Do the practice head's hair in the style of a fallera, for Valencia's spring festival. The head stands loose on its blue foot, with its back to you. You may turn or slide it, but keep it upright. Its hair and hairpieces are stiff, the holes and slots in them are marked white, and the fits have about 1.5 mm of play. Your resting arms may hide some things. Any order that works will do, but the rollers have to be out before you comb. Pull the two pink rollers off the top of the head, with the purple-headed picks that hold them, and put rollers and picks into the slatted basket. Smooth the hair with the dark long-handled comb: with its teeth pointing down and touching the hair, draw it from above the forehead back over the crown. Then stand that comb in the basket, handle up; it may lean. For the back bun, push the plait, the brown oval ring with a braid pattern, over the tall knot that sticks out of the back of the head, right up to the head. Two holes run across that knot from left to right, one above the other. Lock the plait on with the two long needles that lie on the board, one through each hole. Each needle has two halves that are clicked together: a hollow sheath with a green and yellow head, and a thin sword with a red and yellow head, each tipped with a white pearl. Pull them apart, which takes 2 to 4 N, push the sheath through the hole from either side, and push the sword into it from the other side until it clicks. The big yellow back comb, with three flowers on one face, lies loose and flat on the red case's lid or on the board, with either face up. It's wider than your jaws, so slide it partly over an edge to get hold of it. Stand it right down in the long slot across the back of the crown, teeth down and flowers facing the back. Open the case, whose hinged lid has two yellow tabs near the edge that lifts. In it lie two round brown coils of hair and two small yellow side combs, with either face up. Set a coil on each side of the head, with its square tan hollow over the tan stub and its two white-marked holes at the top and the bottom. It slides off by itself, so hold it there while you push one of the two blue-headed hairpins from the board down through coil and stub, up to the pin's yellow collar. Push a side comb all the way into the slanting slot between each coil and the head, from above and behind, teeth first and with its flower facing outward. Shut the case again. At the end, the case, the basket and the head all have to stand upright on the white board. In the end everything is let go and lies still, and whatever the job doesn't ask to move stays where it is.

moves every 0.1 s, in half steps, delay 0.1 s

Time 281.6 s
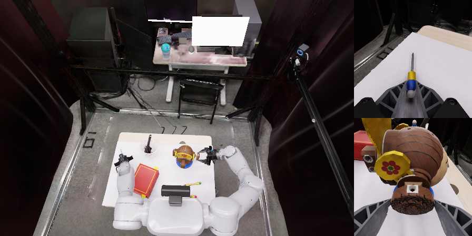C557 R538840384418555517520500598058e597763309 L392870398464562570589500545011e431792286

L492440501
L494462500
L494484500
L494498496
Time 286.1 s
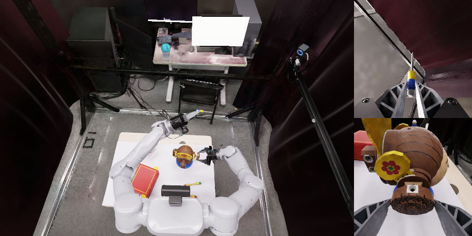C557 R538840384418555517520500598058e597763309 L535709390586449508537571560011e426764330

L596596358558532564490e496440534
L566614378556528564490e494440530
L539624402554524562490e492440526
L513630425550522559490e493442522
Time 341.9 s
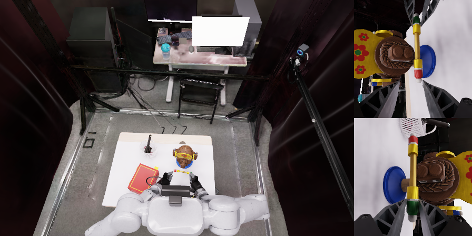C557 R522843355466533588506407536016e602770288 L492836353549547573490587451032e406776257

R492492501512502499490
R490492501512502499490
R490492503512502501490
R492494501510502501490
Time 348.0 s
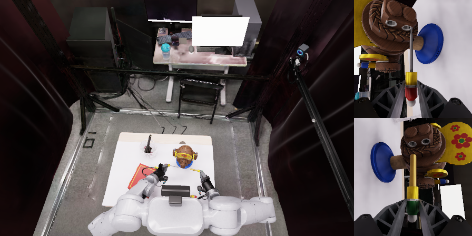C557 R542841357467521592507403525016e608764285 L483843370549548573489586451016e408780266

R505506508 L503498510
R505506508 L503498510
R505504510 L503498510
R505504510 L503500508
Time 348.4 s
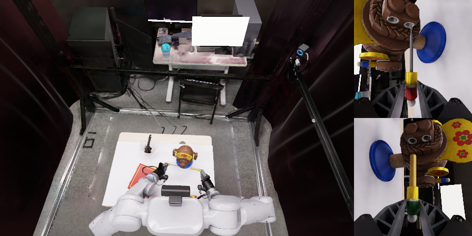C557 R542842359467521592507403525016e607764285 L483843372549548573489586451016e408781267

R505504510 L503500508
R505506508 L503500508
R505506508 L504498506
R504506504 L504498504
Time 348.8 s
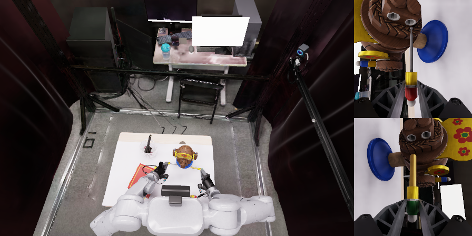C557 R543842361467521592507403525016e607764286 L484843373549548573489586451016e409781268

R504504502
R504504500
R504504500
R504504500
R504504500
R502504500
hold
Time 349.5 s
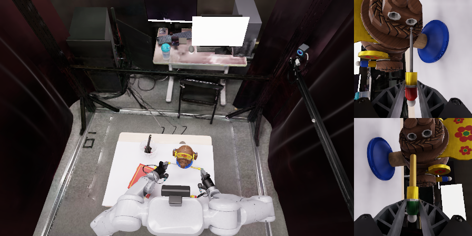C557 R543842361467521592507403525016e607764286 L484843374549548573490586451016e409782269

hold
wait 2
L508500497
L516500493500498498490
L529500492
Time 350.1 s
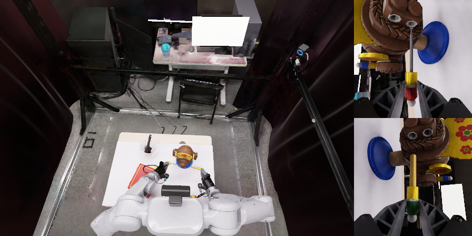C557 R543842361467522592507403525016e607765286 L485843373549548573490586451016e410782268

L535502490
L543502491
L543500493
L528498496
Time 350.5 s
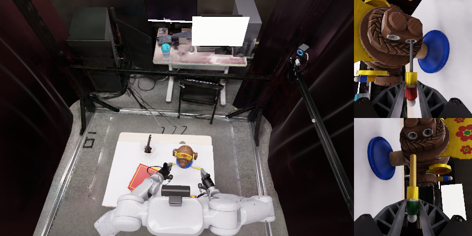C557 R543842361467522592507403525016e607765286 L492843372549547574491586451016e413784268

L520500495
L520500497
L522500495
L516500497
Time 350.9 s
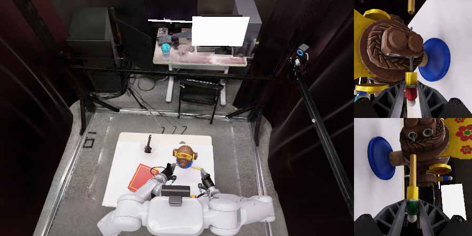C557 R543842361467522592507403525016e607765286 L498843370549547573491586451016e416786268

L510502499
L508502499
L508504499
L510504499
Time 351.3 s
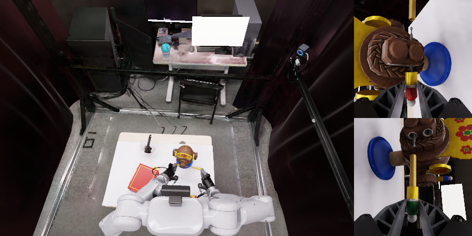C557 R543842361467522592507403525016e607765286 L501843370549547573491587451016e418787269

L508502499
L506502498
hold
hold
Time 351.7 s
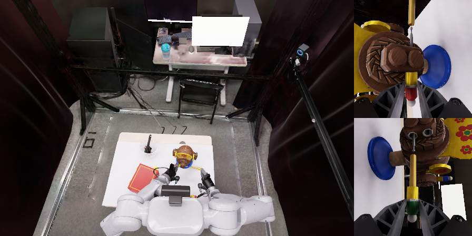C557 R543842361467522592507403525016e607765286 L502843370549547573491586451016e419788269

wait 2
R498498500500496500490
R494496500
R496494500
R496496500
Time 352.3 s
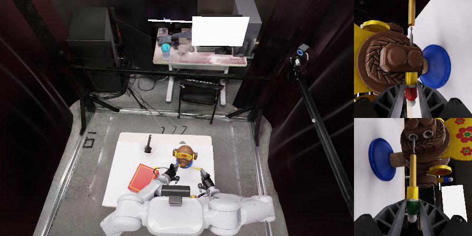C557 R542842361466522592506404526016e607764286 L502843370549547574491586451016e419788269

hold
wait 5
R496498502500498500490
R494498502
R496498502
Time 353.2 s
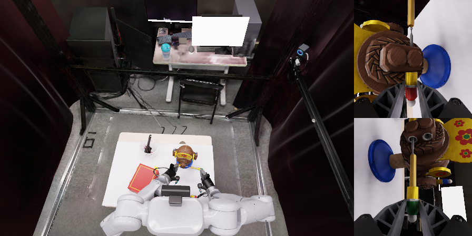C557 R542842361465522591506403525016e607764286 L502843370549547574491586451016e419788269

R494500500
R490500499
R490500501
R488500501
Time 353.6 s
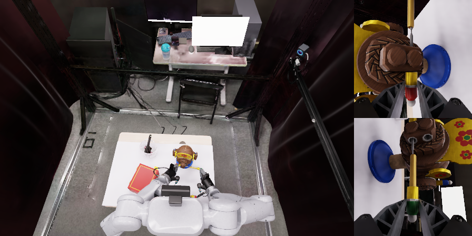C557 R541842361466522591505403525016e607764286 L502843370549547574491586451016e419788269

R488498501
R488498501
R488498501
R488498501
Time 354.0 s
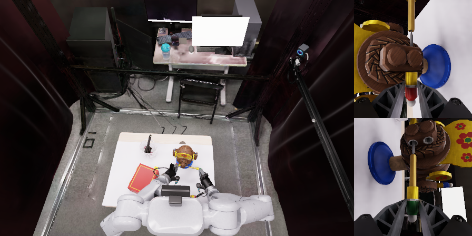C557 R539842362465522591505403525016e606765287 L502843370549547574491586451016e419788269

R488500501
R488500503500502500490
R488500503
R488500503
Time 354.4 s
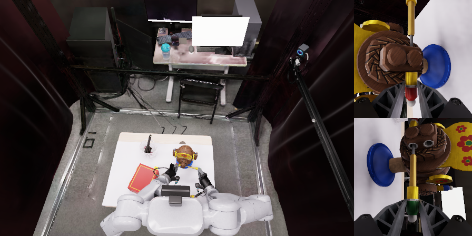C557 R538842362466522591505403525016e606766287 L502843370549547574491586451016e419788269

R492500501
R492500501
R492500501
R490500503
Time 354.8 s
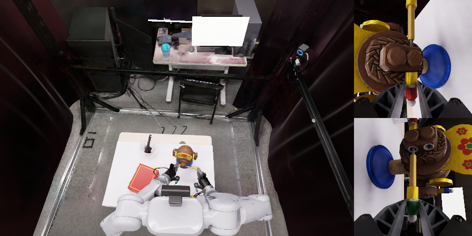C557 R536842362466522591505403525016e605767288 L502843370549547574491586451016e419788269

R490500503
R494500504
R494500504
R492500503
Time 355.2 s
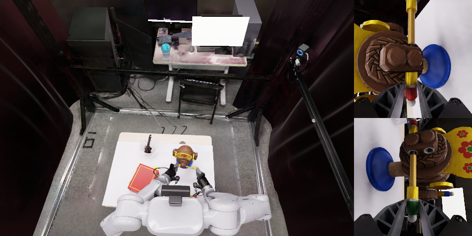C557 R534842363466522591505403525016e604768288 L502843370549547574491586451016e419788269

R492502503
R492502503
R494500504
R494500504
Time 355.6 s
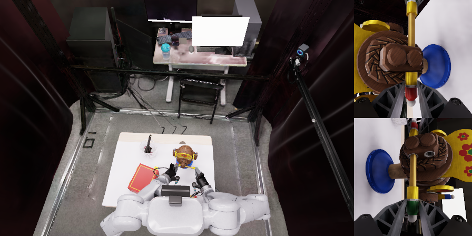C557 R533842363466522591505403525016e604768288 L502843370549547574491586451016e419788269

R492500503
R490500503
R490500503
R492500503500502498490
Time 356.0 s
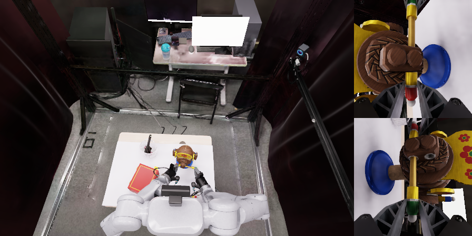C557 R531843363466522591505403525016e603769289 L502843370549547574491586451016e419788269

R492500503
R490500501500498502490
R490500501
R492500501
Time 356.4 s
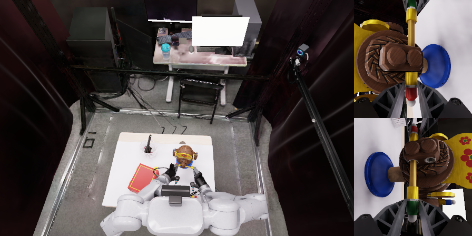C557 R530842364466522592505403525016e602770289 L502843370548547574491586451016e419788269

R492500501
R490500501
R490500501
R490500503
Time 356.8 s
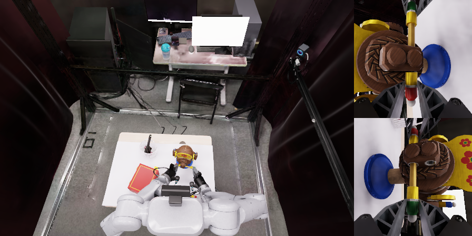C557 R529843364466522591505403525016e602770290 L502843370548547574491586451016e419788269

R488500503
R492500501
R492500501
R490500501
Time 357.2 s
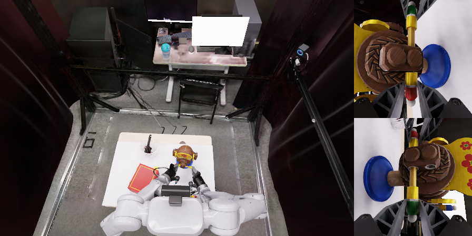C557 R527843364466522591505403525016e601771290 L502843370548547574491586451016e419788269

R488500503
R488502503
R492500501
R492500501
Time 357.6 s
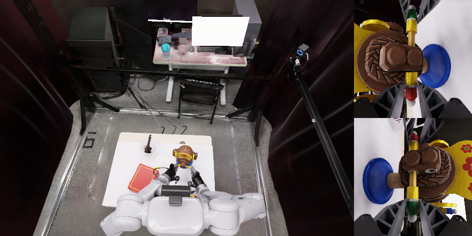C557 R525843365466522591505403525016e600772290 L502843370548547574491586451016e419788269

R492500501
R492500501
R492500501
R490500503
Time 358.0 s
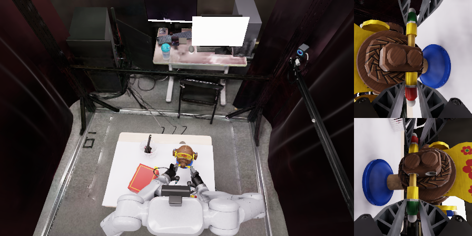C557 R524843365466522591505403525016e599772291 L502843370549547574491586451016e419788269

R490500501
R486498501500498504490
R482496499500498506490
R482494497502496506490
